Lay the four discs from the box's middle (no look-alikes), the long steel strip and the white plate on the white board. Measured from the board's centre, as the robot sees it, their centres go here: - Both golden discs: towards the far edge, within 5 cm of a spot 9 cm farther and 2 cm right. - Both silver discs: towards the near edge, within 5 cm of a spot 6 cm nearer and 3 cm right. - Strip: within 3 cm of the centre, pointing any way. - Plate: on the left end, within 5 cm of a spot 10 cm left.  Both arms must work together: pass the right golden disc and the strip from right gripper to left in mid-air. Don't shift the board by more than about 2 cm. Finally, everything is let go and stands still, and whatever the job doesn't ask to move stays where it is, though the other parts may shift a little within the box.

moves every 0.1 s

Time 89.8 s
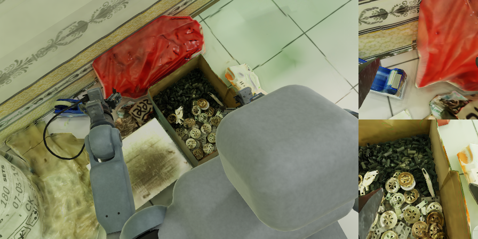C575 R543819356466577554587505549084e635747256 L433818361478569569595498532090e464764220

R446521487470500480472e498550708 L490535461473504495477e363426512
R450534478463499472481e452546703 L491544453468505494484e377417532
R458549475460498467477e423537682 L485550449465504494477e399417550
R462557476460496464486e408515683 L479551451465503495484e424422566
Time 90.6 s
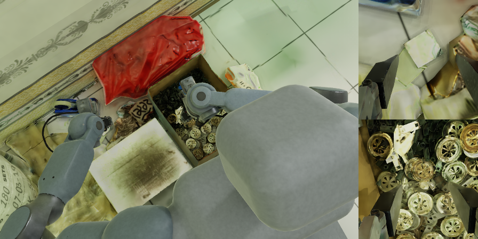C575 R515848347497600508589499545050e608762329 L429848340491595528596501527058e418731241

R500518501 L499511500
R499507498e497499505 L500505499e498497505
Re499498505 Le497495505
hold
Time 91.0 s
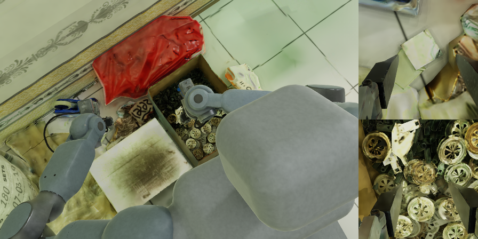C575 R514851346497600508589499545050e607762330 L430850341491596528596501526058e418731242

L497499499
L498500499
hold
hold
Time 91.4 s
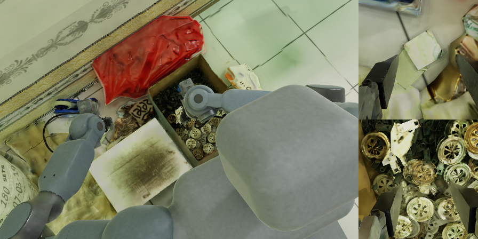C575 R515851347497600508589499545050e607762330 L429850340491595528596501527058e418731242

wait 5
R500509501498500500500 L499499500500509500500
R500518501497500500500 L498499500501517499500
R501525501e493494514 L494500498502525499500
R499527501498499499500e491493517 L493501497502531500500e487474510
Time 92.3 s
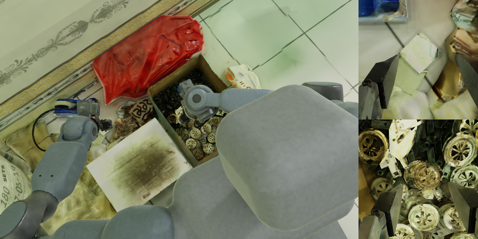C575 R514859346497600505589501545050e605761333 L430850341502595532600499497058e415726243

R502520503 L493502496502533500500e488474515
R502513503 L492501496502534500500
R499508499e496494511 L491502495502534500500
R498507499e496493514 L491502497502534500500
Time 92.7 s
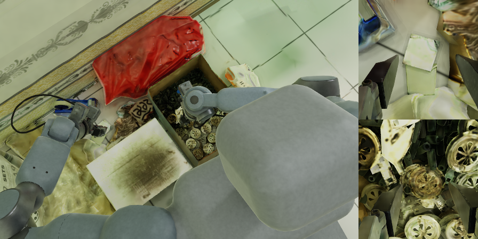C575 R514864346497600504589501545050e603759336 L429850340519593531586499449058e412719250

R500504503501499500476 L493511499501526500500
R501502502501500500476 L492519500501519500500
R501501500501500500483 L496526499500510500500
R501500500500500500490e498493511 L497528500
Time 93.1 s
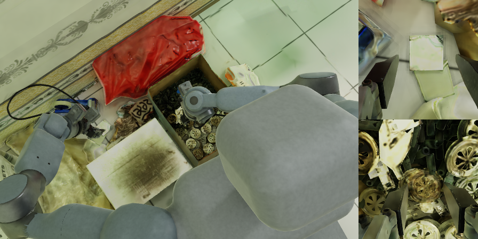C575 R514865347497600504589501545037e603758339 L428857341527592528572500431058e414722258

R501492499500500500490e500491514 L502529500
R501485500500499500490 L504528501
R498476499 L502519501
R498471500 L500512499
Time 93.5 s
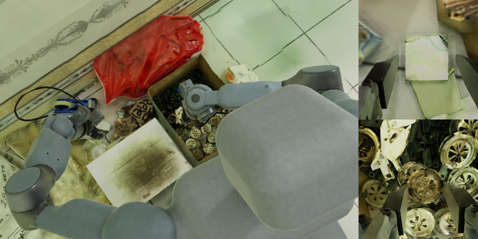C575 R515859347498600504589500545037e604755342 L429866342527593527572500431058e418728262

R496474501 L499507499e504508499
R496480500e500489514 L501506499e504508499
R498489499e498489515 L503505501
R499495501 L503505501
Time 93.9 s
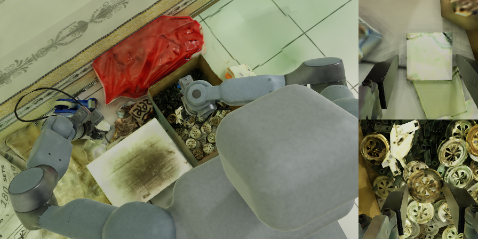C575 R514852347497600504589501545037e605752346 L429868342526593527572500431058e419730263

L502503500
R499500498 L502502499
hold
L502501500
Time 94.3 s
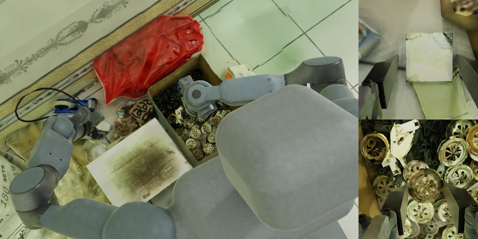C575 R514852347497600504589501545037e605751346 L429868342526593527572500431058e420730263

hold
hold
hold
hold
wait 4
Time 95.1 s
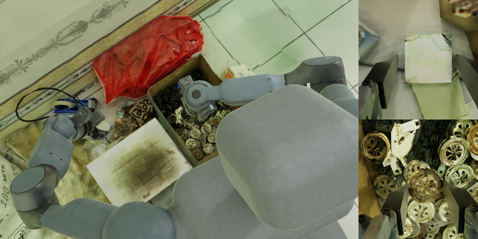C575 R514852347497600504589501545037e605751347 L429868342526593527572500431058e420730263

R500486500 L500500500500500500476
R500473500 L500500500500500500476
R489456498 L500500500500500500483
R480447495501500502490 L500500499500500500489
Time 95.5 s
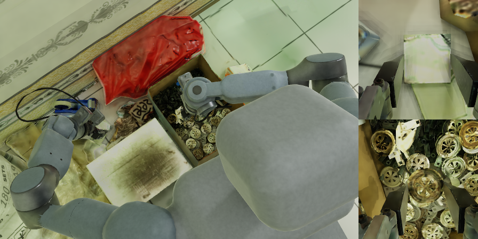C575 R513841345498600504589500545037e603750349 L429868342526593527572500431046e420730263

R459458485501499504490e471493515 L500500499500500500489
R446475478500500503490e453498512 L500500499500500500489
R442491473500499502490 L500494500
R443500476 L499488500
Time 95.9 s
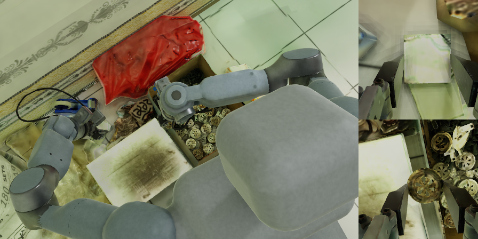C575 R492831336493600503589505545037e586750351 L430867341527593527572499431046e419730262

R445506475 L498482501
R443507475e438497493 L499480501
R451513479e445492494 L500476502
R457518485502500500490 L500472502
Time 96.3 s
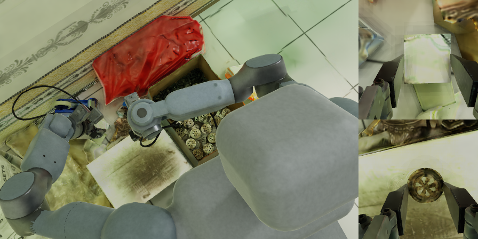C575 R469834325492600503589506546037e564750347 L429860341526593526572499431046e416724258

R479526493 L499464499
R495529498 L499460495
R504524503e496497501 L497458485
R502515500e495495504 L496458477
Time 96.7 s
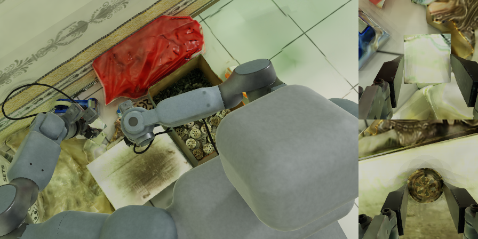C575 R466843323492600504589505545037e559750344 L427845336526593527572499431046e411715249

R500506503501499500516 L496466477
R501503502500500500516 L498474484e496486473
R501501502500500500513 L501486493e499495485
R501501502e498497503 L500494498
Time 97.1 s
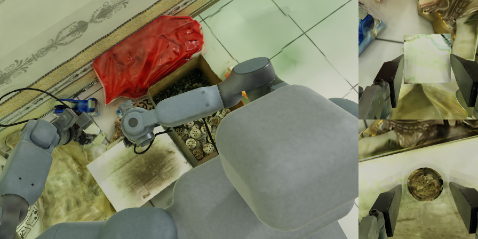C575 R466844323492600504589505546052e558749344 L426837331526593527572500431046e408710240

hold
R501501502
hold
hold
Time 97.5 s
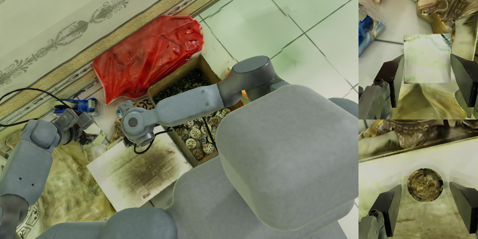C575 R466844323492600504589505546052e558749345 L426837330527593527572500431046e408709240

hold
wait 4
R502487502500499500500 L505500490500496500490
R504474504500498500500 L510499480501493500490
R517466514500494501500 L520499463501490499490
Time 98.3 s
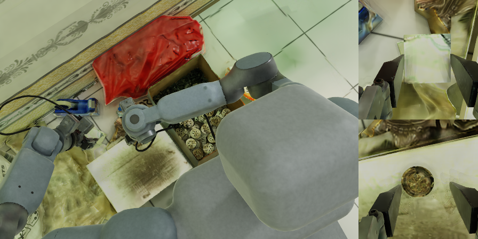C575 R468838325493600504588505548052e561747349 L428836325524592530577501437046e409707233

R531466523500490501500 L526497454502488498490
R546479533501490501500e548477536 L531497446502486498490
R548489534501491502500e553476531 L533497444501485498490
R554497534501491501500 L536498443501486497490
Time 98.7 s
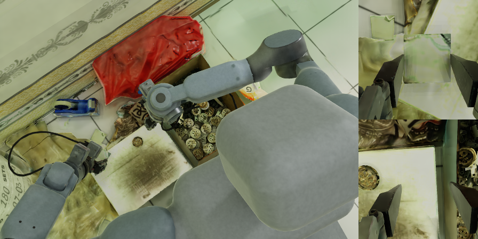C575 R486832338491600503581506558052e580739360 L437835306517591538589502455046e410700217

R554498533501491501500 L534498444502485497490
R554497534501491501500 L528507451501488498490
R554497534501491501500 L525516459500491498490
R553504533501491501500 L514520478500495498490
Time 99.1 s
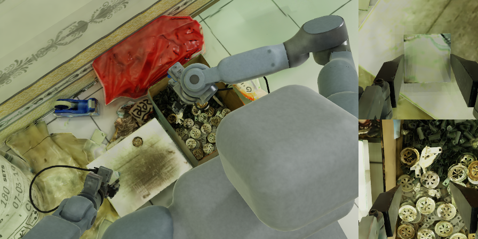C575 R508832353489599503573506568052e602730365 L446838289513590542595501469046e412695211

R552511532501491500500 L507522489
R546525526501491500500e530479502 L500517500
R539536522501491500500e517484502 L500513499
R529535514501493499500 L500507499499500500515
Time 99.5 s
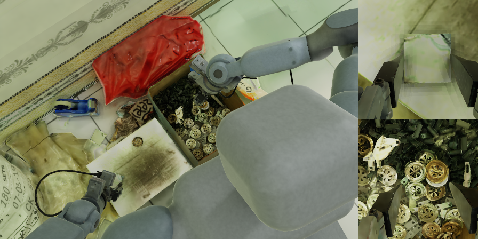C575 R524842363487599503564506577052e614723366 L446843288513590542595500470047e412699213

R519528509500496498500 L501503499499500500515
R506514502e494497504 L500501500500500500512
R503506500e495495504
hold
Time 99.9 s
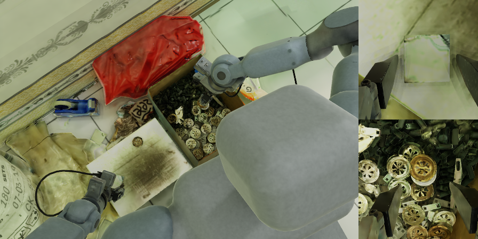C575 R528848364489599502562505578052e613722366 L447844288513590542595500470059e412699213

hold
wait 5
R497509501501500502500
R496519501
R499527499500500501500
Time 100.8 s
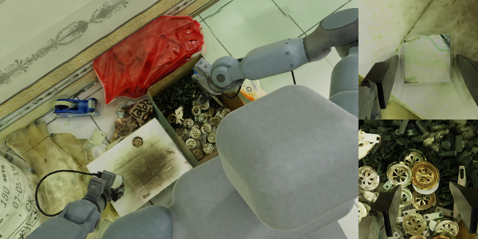C575 R525852365486599503561506579052e611724366 L447844288513590542595500470059e412699213

R499529500e482506503
R500522501e482500505
R501514502
R501508503
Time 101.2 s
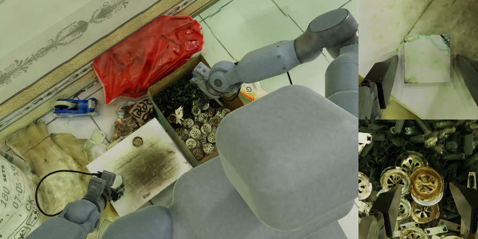C575 R525859365486599503561507579052e606725367 L447844288513590542595500470059e412699213

R500508500
R501506499500500500474e493498503
R501503498500500500474e495496503
R502500501501500500481
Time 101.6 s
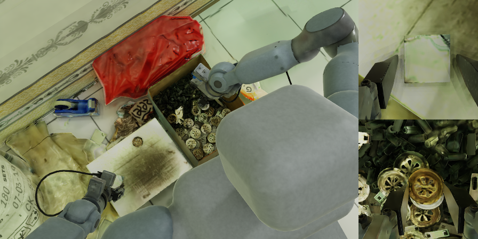C575 R525861365485599503562507578037e604725368 L447844288513590542595500470059e412699213

R500500501500500500490
R501500499500500499490
R501500500500500499490
hold
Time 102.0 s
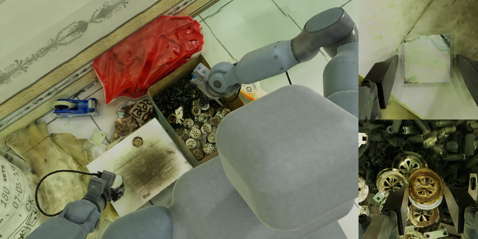C575 R525861365486599504562506578037e604725368 L447844288513590542595500470059e412699213

hold
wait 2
R500488500 L500489498
R500476500 L499477497501500500500
R496458500501499500490 L501460499507502498500
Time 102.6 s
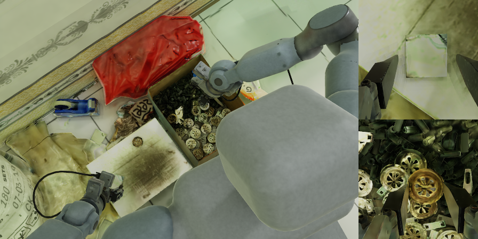C575 R526855365487599503562505578037e606722369 L446838287514589544595500469059e412695210

R493446498501497500490 L505449504512504495500
R482439492501495500490 L518458521515505493500
R476438489501493498490e487467515 L531469540517505493500
R460452478501492498490e464475516 L541479550517505493500
